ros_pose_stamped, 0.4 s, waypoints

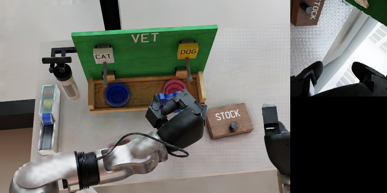R 266 -235 185, 89 -16 -44, 46 49 74, 50, tips -14 52 130, -15 111 127, -47 42 59. L 315 -34 197, 94 5 -32, 2 -100 -8, 59, tips 13 43 126, 9 105 132, 45 42 56. Camera 51 56 776, 43 -4 -90, -10 -100 0
right_pose: {position: {x: 0.2660, y: -0.2352, z: 0.1848}, orientation: {x: 0.461, y: 0.710, z: 0.203, w: 0.491}}
right_gripper: {position: 0.0500}
right_thumb: {thumb_x: -0.0138, thumb_y: 0.0521, thumb_z: 0.1299}
right_index: {index_x: -0.0154, index_y: 0.1115, index_z: 0.1274}
right_middle: {middle_x: -0.0475, middle_y: 0.0421, middle_z: 0.0592}
left_pose: {position: {x: 0.3151, y: -0.0342, z: 0.1967}, orientation: {x: -0.814, y: 0.014, z: -0.580, w: 0.038}}
left_gripper: {position: 0.0587}
left_thumb: {thumb_x: 0.0131, thumb_y: 0.0430, thumb_z: 0.1258}
left_index: {index_x: 0.0087, index_y: 0.1048, index_z: 0.1320}
left_middle: {middle_x: 0.0451, middle_y: 0.0418, middle_z: 0.0555}

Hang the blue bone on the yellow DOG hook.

right_pose: {position: {x: 0.2662, y: -0.2354, z: 0.1847}, orientation: {x: 0.461, y: 0.711, z: 0.203, w: 0.491}}
right_gripper: {position: 0.0483}
right_thumb: {thumb_x: -0.0138, thumb_y: 0.0522, thumb_z: 0.1299}
right_index: {index_x: -0.0152, index_y: 0.1111, index_z: 0.1274}
right_middle: {middle_x: -0.0475, middle_y: 0.0421, middle_z: 0.0591}
left_pose: {position: {x: 0.3288, y: -0.0710, z: 0.2102}, orientation: {x: -0.764, y: 0.079, z: -0.633, w: 0.096}}
left_gripper: {position: 0.0358}
left_thumb: {thumb_x: 0.0133, thumb_y: 0.0424, thumb_z: 0.1258}
left_index: {index_x: 0.0089, index_y: 0.1055, index_z: 0.1321}
